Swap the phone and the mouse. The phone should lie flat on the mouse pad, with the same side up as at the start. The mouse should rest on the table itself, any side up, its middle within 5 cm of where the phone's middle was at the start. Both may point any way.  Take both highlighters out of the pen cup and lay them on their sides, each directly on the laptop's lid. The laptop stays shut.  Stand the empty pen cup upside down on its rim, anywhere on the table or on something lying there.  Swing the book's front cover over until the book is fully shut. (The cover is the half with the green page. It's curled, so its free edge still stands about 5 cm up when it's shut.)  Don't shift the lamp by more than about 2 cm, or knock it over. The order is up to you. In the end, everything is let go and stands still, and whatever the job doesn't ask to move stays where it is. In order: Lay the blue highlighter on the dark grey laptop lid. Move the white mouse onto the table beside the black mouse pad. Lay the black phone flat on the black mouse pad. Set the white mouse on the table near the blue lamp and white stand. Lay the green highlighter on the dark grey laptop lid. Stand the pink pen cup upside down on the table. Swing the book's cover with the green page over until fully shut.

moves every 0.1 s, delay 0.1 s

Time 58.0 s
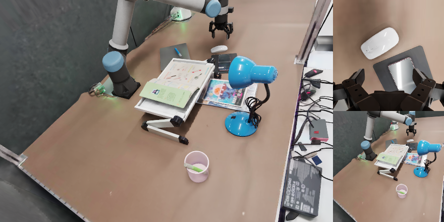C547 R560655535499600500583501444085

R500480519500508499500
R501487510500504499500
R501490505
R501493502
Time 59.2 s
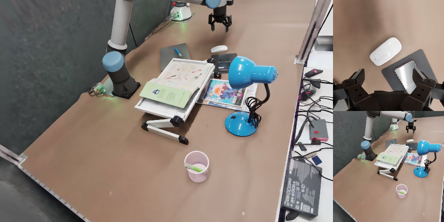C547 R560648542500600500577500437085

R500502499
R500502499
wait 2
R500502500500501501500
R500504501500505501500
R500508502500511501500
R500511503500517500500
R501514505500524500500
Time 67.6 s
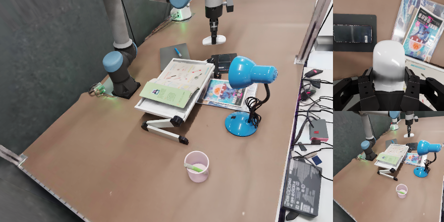C547 R539620468499600500486500401051

R501496500
R501498500
hold
hold
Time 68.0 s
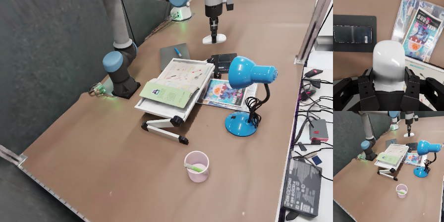C547 R539618468500600500486500401051

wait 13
R500501490500503500490
R500499459500509500490
R498497414500519500490
R489495363500529500490
R489494378500526500490
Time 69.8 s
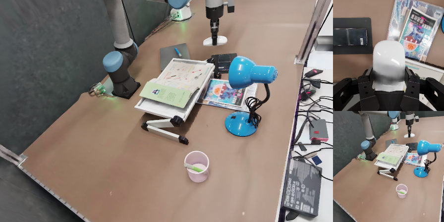C547 R539618460500600500480500402051

R474493347500533500490
R477494384500525500490
R459492357500531500490
R465494391500524499490
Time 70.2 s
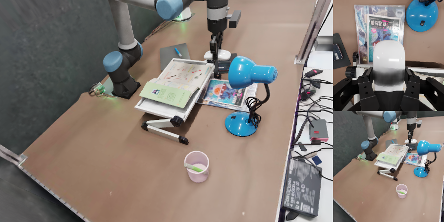C547 R535617427499600500457500410051

R446493368500529499490
R456494400500523499490
R441493386500526500490
R434493389500526500490
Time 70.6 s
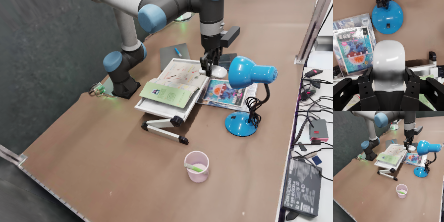C547 R525616399500600500438500421051

R446494413500521500490
R453495429500517500490
R468496455500511500490
R480497473500507500490
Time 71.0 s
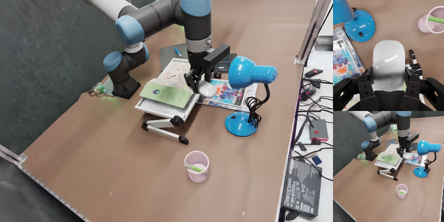C547 R512615377500600500425500434051

R489498485500504500490
R494498492
R497498495
R498498496
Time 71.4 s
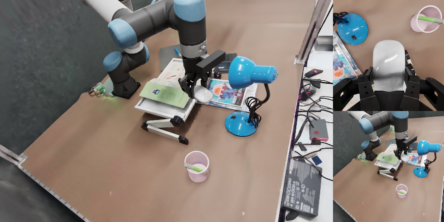C547 R509615372500600500422500437051

R498498497
R499498498
hold
hold
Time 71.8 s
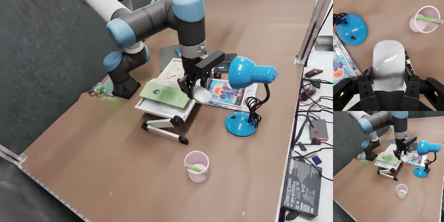C547 R508615371500600500422500438051

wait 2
R502509498
R505531490
R509563481
R510598474
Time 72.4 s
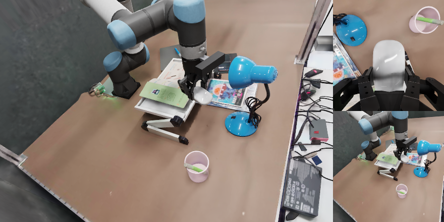C547 R509617370500600500422500438051

R509627472
R506607478
R502616483
R498616489
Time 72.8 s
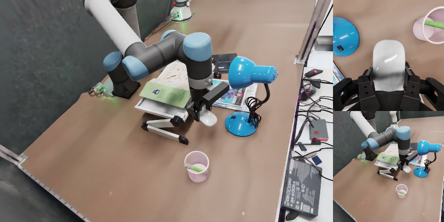C547 R511641364500600500422500438051

R495613494
R494595498
R494566500
R496541502
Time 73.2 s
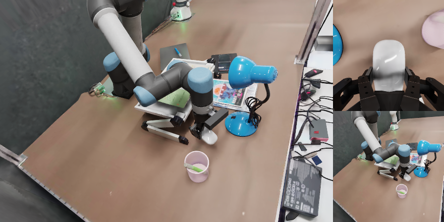C547 R511667361500600500422500438051

R497522502
R498512502
R498506502
R499504502
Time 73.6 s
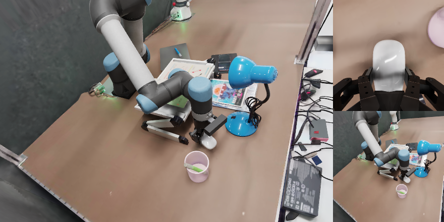C547 R510674361500600500422500438051

R499503502
hold
hold
hold
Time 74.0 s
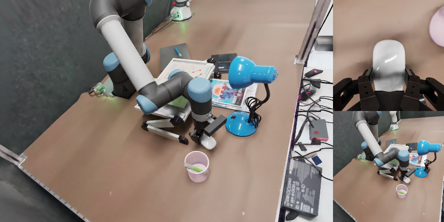C547 R510675362500600500422500437051

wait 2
R500505499
R500511499
R500513499
R500513500
R500511500
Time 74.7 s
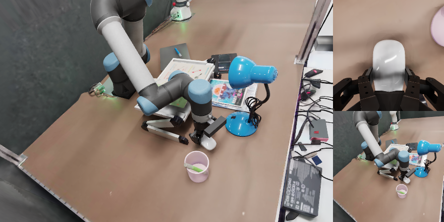C547 R510677362500600500422500437051

R500507500500500500519
R500505500500500500519
R500503500500500500519
R500502500500500500519
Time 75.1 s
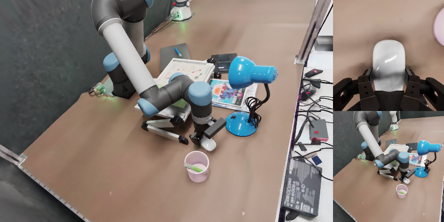C547 R510679362500600500422500437052

R499482498500499500533
R497462497500498501518
R490446490501492503515
R483435482501487505515
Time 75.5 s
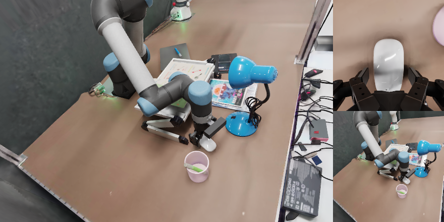C547 R510676362499600501423500437075

R476430475502482507505
R471428470502478508500
R468427468502476508500
R467427467502475509500
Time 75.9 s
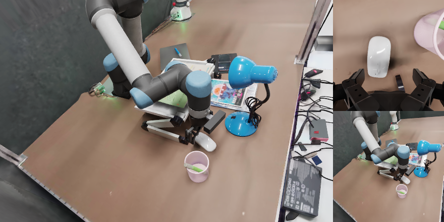C547 R505662357494600502432497427085

R474443474502481506500
R482459482501487504500
R490473489500493502500
R495483494500497501500
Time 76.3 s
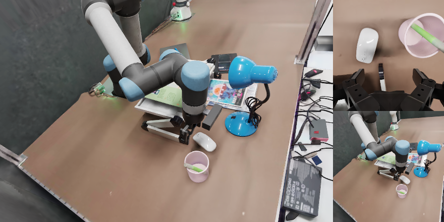C547 R498649351487599503445495416085

R498489497
R499491498
R500493498
R500495499
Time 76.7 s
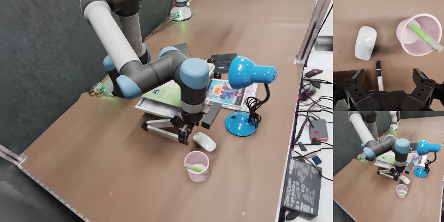C547 R497646350486599503447495415085

R501498499
hold
hold
R500502501
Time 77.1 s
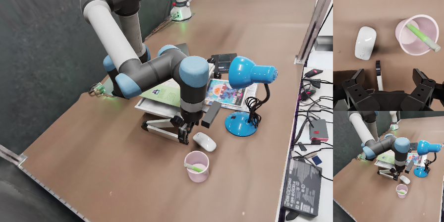C547 R497645349487599502447495415085

R500502501
R500502501
R500502501
R500502501
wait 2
R500501498500497501500
R500499489500491504500
R500497477501482507500
R501495463502472512500
R501492452504463515500
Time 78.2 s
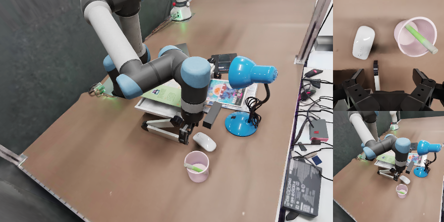C547 R497645347484599501453493412085

R501491445506457518500
R502490442508454520500
R502490445509455520500
R502491452509460519500
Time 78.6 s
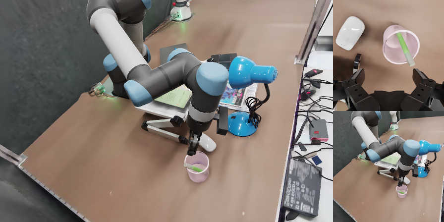C547 R497643335471596497485493401085

R502493463507469515500
R502496476505479510500
R502498486503488506500
R502500492502494503500
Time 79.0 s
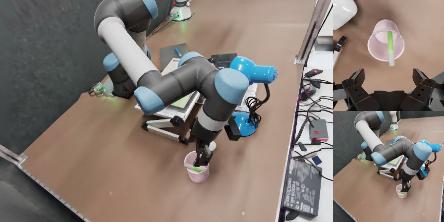C547 R497640325460591493513498401085

R501501496501497502500
R501501498
R501501499
hold
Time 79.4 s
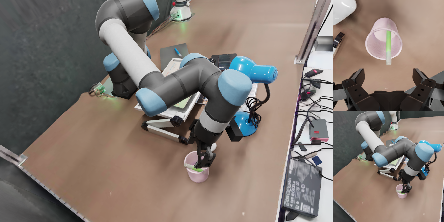C547 R497640324458591493516500401085

hold
hold
hold
hold
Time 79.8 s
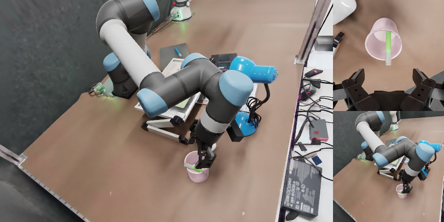C547 R498641324458590493517500401085

hold
R494514498
R482539496500502500500
R476552496
R477547497
R482534498
R489520499
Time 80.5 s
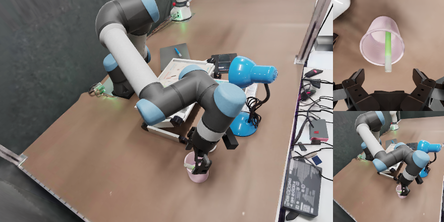C547 R494650323458590493516500401085

R493511499
R495506499
R496504499
R497503500
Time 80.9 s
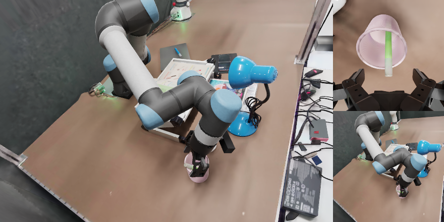C547 R492653323458590493516500401085

R498501500
hold
hold
hold
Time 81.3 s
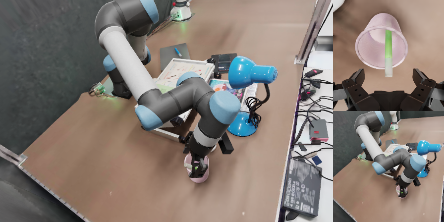C547 R492654323458590493515500401085

R501499500500500499460
R501499500500500499460
R501499500500500499460
hold
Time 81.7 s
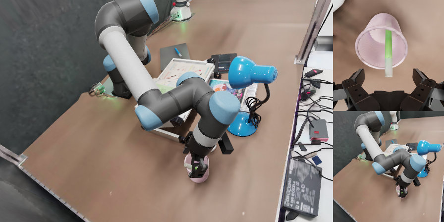C547 R492654323458591494515500401080

R500499500500500500460
R500498500500500500460
R500498500500500500460
R500499500500500500460
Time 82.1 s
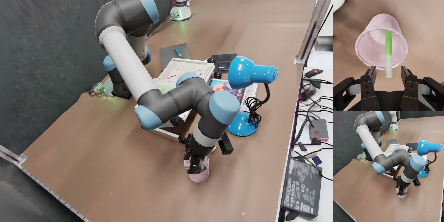C547 R492654323458591494515500401041

R500499500500500500463
R500498500500500500476
R500499500500500500485
R500499500500500500485
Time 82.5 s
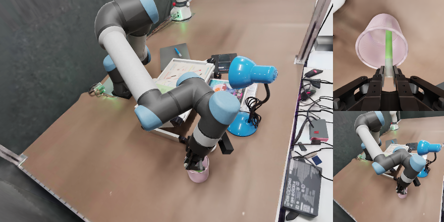C547 R492654323458591494515500401015

R500499499500500500485
hold
R493480498
R486462497
R479445497
R474433496
R472427497
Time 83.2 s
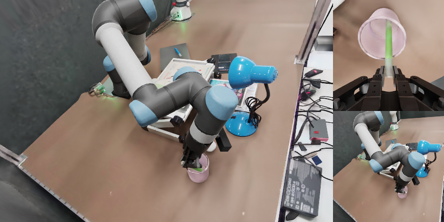C547 R489647322458591494515501401015

R471424497
R484425512503496495490
R498427528505492490490
R514432545509488484490
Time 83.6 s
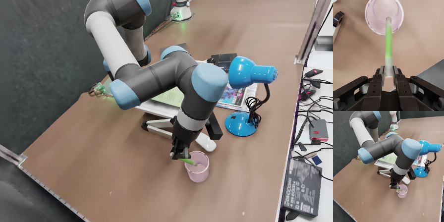C547 R483629322459591494516501401015

R526436559511485480490
R524453549509488484490
R528456554510486483490
R532456558511485482490
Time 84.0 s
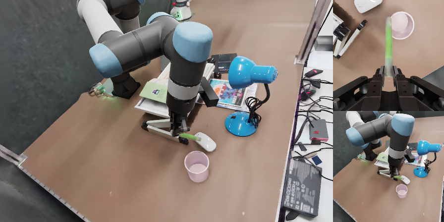C547 R487613333473596498527505404015

R536453566512483479490
R530463554510486483490
R532460557511486482490
R534458560511485481490
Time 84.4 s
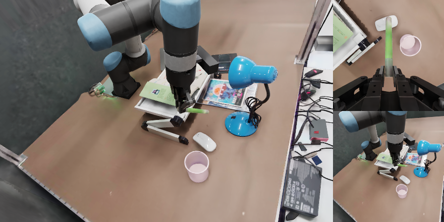C547 R494603347488599504539509408015

R537453566513483479490
R530462553510487483490
R532459556511486482490
R534456559511485481490
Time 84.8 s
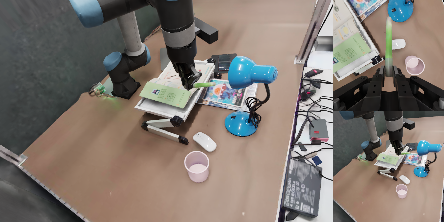C547 R502592361502599513551510415015

R537451565512483479490
R530460553509486483490
R532457556510486482490
R534455559511485481490
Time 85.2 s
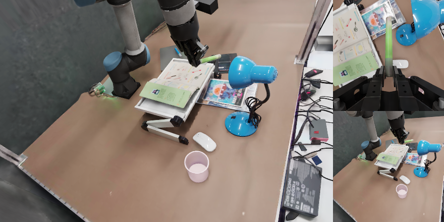C547 R509582374515596523563509423015

R537450566512483479490
R530460553510487484490
R521472538507490488490
R513484522504494493490
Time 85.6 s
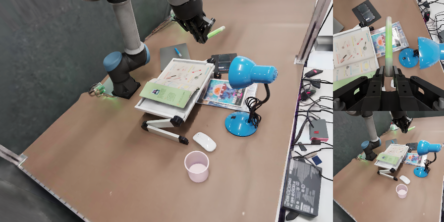C547 R517571388526590534573505431015

R507492512502497497490
R504496506
R503498504
R502500502
